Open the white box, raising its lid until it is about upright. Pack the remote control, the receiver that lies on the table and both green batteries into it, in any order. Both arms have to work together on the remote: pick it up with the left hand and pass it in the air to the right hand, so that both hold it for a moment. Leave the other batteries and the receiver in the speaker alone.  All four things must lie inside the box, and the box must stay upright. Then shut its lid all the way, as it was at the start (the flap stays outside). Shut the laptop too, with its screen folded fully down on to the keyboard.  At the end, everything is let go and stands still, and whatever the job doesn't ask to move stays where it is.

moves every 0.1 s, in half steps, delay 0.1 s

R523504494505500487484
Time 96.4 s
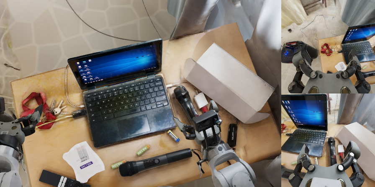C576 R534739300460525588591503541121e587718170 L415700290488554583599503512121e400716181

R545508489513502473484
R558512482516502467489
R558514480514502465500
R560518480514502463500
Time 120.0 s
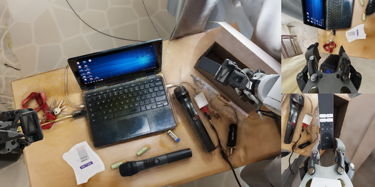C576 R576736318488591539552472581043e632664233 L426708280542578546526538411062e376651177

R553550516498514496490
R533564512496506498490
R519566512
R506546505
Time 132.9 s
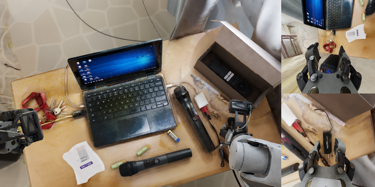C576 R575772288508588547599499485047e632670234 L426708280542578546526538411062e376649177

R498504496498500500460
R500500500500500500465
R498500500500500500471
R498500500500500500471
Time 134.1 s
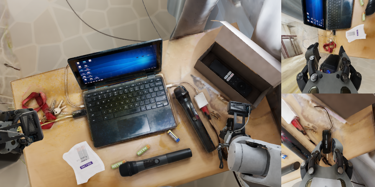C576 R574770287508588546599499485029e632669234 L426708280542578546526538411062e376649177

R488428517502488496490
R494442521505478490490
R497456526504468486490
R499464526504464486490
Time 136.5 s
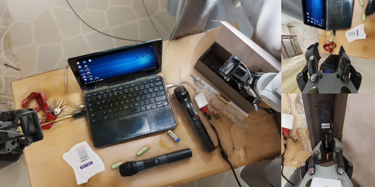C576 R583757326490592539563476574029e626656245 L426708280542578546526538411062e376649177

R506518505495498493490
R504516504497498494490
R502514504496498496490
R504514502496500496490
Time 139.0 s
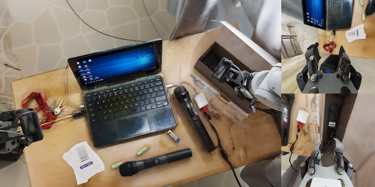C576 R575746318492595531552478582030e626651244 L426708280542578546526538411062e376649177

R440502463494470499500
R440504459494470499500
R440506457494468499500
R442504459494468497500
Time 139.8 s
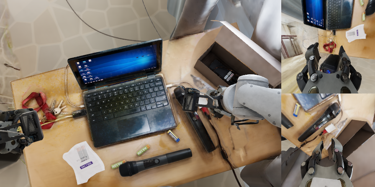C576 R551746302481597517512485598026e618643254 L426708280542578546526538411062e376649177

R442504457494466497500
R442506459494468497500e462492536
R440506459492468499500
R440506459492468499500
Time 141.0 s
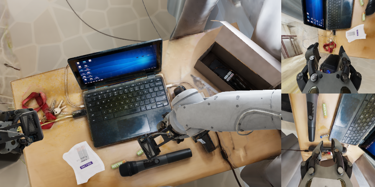C576 R516750278481598492448497586026e589639274 L426708280542578546526538411062e376649177

R451536467496484500500
R472526481498492500500
R477526485
R479530490
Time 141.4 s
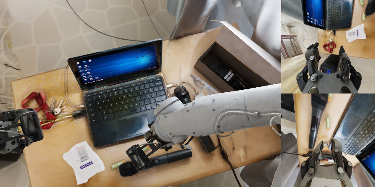C576 R508756272482598489441498581026e578642278 L426708280542578546526538411062e376649177

R480532484
R485522490
R489518493
R490516497
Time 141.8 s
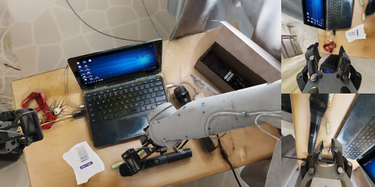C576 R505761270482598489441498581026e574645280 L426708280542578546526538411062e376649177

R490516495
R490514497
R490512497
R492512497
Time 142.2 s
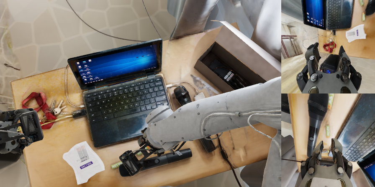C576 R503764269482598489441498581026e571647281 L426708280542578546526538411062e376649177

R492512497
R494508497
R496504500
hold
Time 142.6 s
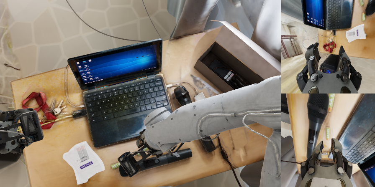C576 R502766268482598489441498580026e570649282 L426708280542578546526538411062e376649177

R500500504
R500500504
R500500504
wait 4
R496512500
R494524499
R496528496498502498500
R498518496
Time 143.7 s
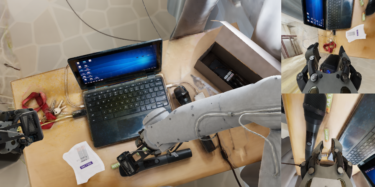C576 R501768268481598489441498581026e568651282 L426708280542578546526538411062e376649177

R498514496
R498514496
R500518496
R498518496e480498500
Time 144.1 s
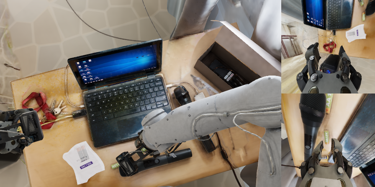C576 R500771268482598489442498581026e566653283 L426708280542578546526538411062e376649177

R498516496e476496499
R500512498
R500506500500500500474
R500502498500500500474
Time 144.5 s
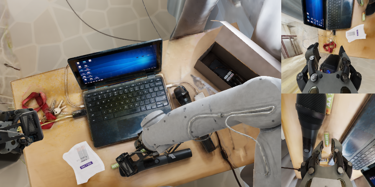C576 R500774268482598489442499581020e564653283 L426708280542578546526538411062e376649177

R502502498500498500486
R502500498500498500488
R502500498500500498488
R502500498500500498488
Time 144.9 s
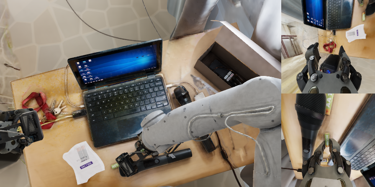C576 R500774268481598489442498581012e563653283 L426708280542578546526538411062e376649177

hold
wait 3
R502474500
R502448500
R503430512
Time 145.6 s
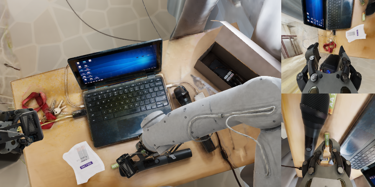C576 R501771267483598488441500581012e564651282 L426708280542578546526538411062e376649177

R510428519506500503490
R523436529510500503490
R533442534512498501490
R542448541512498501490
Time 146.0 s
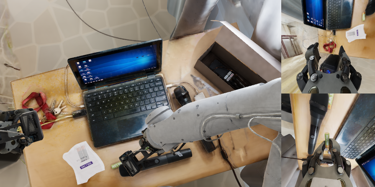C576 R505759270483598492440496580012e571642279 L426708280542578546526538411062e376649177

R542450541512498501490
R541458545514498502490
R543462549514498502490
R545470551514498500490
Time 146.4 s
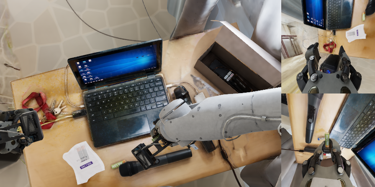C576 R514751278484599500437490577012e582635274 L426708280542578546526538411062e376649177

R542474555516498502490
R542480557516498502490e553502480
R542486559514498502490
R540490559514498502490
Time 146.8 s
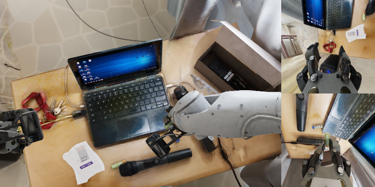C576 R523747289484598510435482574012e591633270 L426708280542578546526538411062e376649177

R542492561514498502490
R542492561516498500490
R543492563516498500490
R542492561514498502490
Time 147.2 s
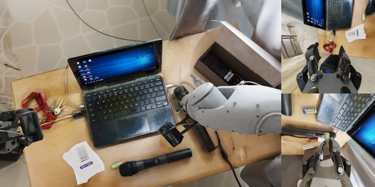C576 R532746300484597520432475569012e598634267 L426708280542578546526538411062e376649177

R543492563514498502490
R543492563516498502490
R543492563516498502490
R544492561516498502490
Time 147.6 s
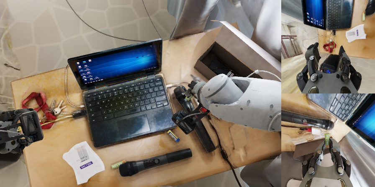C576 R541745312484594529429468563012e604636263 L426708280542578546526538411062e376649177

R544492561516498500490
R544492561514498500490
R544492561514498502490e526518487
R545492563516498502490e526520487
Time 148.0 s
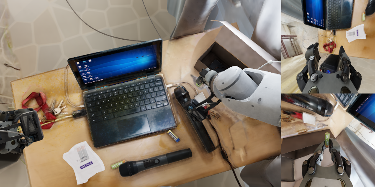C576 R549744324483591539427463557012e608638261 L426708280542578546526538411062e376649177

R544494561516498502490
R544498561514498500490
R544502561514498500490
R535526552512500501490
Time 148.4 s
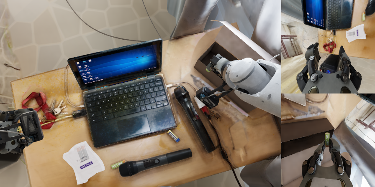C576 R558743336482586548425457550012e611641260 L426708280542578546526538411062e376649177

R525548543508500501490
R511566529
R500568522
R495546510
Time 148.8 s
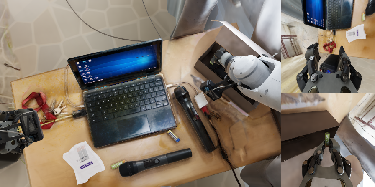C576 R562752344482583552425454547012e608646264 L426708280542578546526538411062e376649177

R497538508
R494536515
R497540512
R497530508
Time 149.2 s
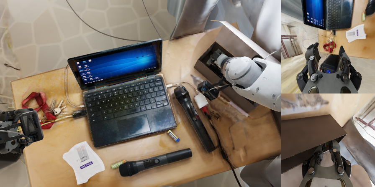C576 R561760346482583552425454547012e604650269 L426708280542578546526538411062e376649177

R497522508
R497520508
R495518506
R495516506
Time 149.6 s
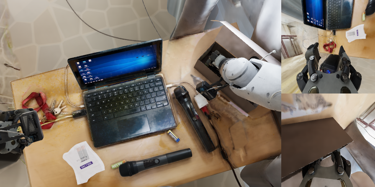C576 R561765347482584552425454547012e602653271 L426708280542578546526538411062e376649177

R495514508
R497512508
R497514506
R498508504
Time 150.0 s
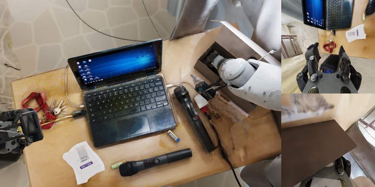C576 R561768348482584552425455547012e600654273 L426708280542578546526538411062e376649177

R498504502500500502514
R498500504500500502514
R498498504500500500511
R498498504
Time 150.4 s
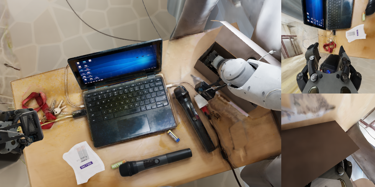C576 R561769348482584552425455547023e600655273 L426708280542578546526538411062e376649177

R498498502
hold
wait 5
R501474492
R504448482
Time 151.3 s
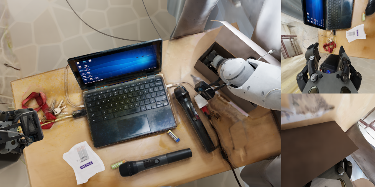C576 R560768348482584551424455547024e600654272 L426708280542578546526538411062e376649177

R504430480
R504428480
R502428478
R503426476
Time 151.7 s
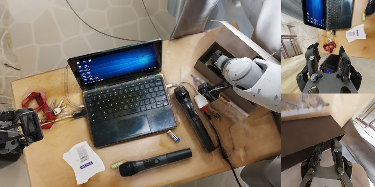C576 R561756344482584551424455548024e606648267 L426708280542578546526538411062e376649177

R490436467498504502500
R474448459496506502500
R457470451492506501500
R449488448490508499500
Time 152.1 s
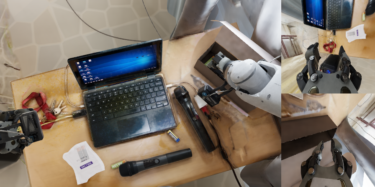C576 R559746336484585549427456552024e611643261 L426708280542578546526538411062e376649177

R445498448488506499500
R444502446488504499500
R446504444488506499500
R444506444488506497500
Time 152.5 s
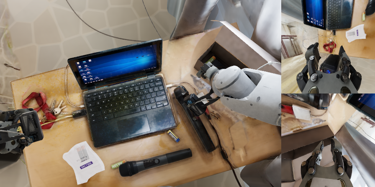C576 R548745326487589544430461560024e608641263 L426708280542578546526538411062e376649177

R446506444486506496500
R444506446486506498500e463498526
R443506448488506499500e463498524
R444506446488506499500
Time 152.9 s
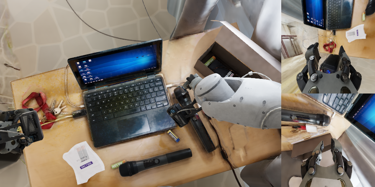C576 R538745315491593536435467568024e601639267 L426708280542578546526538411062e376649177

R446506444488506497500
R446506446488506497500
R446506444488506499500
R446506446488506499500
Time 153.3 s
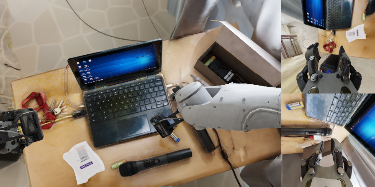C576 R527746305494596528440474575024e592638272 L426708280542578546526538411062e376649177

R446506444488506497500
R446504446488506497500
R445504448488506499500
R447506450488508499500
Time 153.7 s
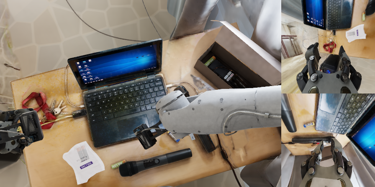C576 R517747293496598519444482581024e581637276 L426708280542578546526538411062e376649177

R447506448488508499500
R445506448488506499500
R447506448488506497500
R447506448488508497500
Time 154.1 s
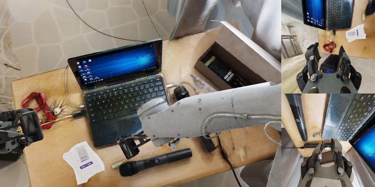C576 R506748283498599511450490586024e571638278 L426708280542578546526538411062e376649177

R445504448488508499500
R445504448488506499500
R447506448488506499500
R448508446488508499500
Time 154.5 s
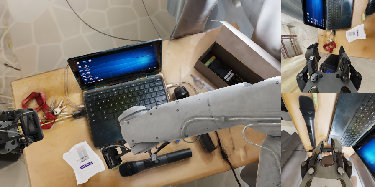C576 R496748273500600502456498590024e560641279 L426708280542578546526538411062e376649177

R447514448490506499500
R447520448490506499500
R449530450492504499500
R452536457494502499500
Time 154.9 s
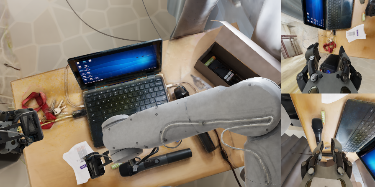C576 R485751263500600495462505592024e550645280 L426708280542578546526538411062e376649177

R471526471
R478528480
R478532483
R480536482
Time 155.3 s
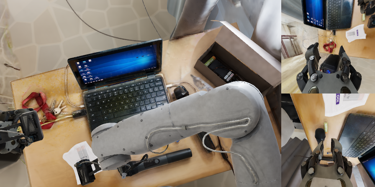C576 R479757258500600493463507593024e543650279 L426708280542578546526538411062e376649177

R487526487
R491520489e471496489
R491518493e469490487
R492516497
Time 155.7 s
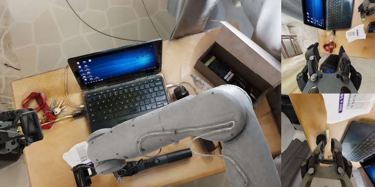C576 R476762255500600492463508593024e538653278 L426708280542578546526538411062e376649177

R492514497
R492514495
R495514493
R495514493e479496490
